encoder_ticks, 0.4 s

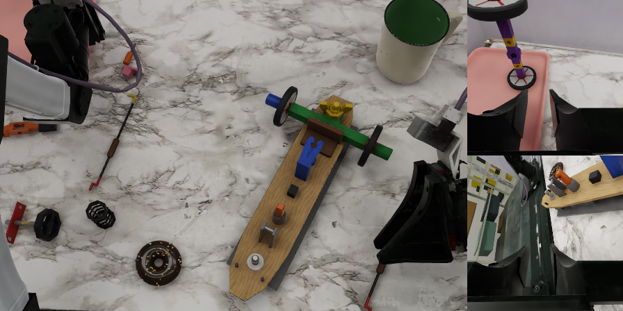R joints 0 95 43 -75 -74 -78, 145 -155 119, -14 96 -22, 64 -8 -76, 32. L joints -2 131 62 64 -12 -2, 573 334 68, 98 20 -8, 20 -98 2, 33. Camera 1 -1 697, 41 6 -91, 4 -100 -5
2047,3131,2534,1194,1211,1164,32,2023,3536,2752,2778,1912,2026,33

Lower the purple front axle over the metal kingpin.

2047,3131,2534,1194,1211,1164,33,2092,3616,2857,2809,1961,2049,32
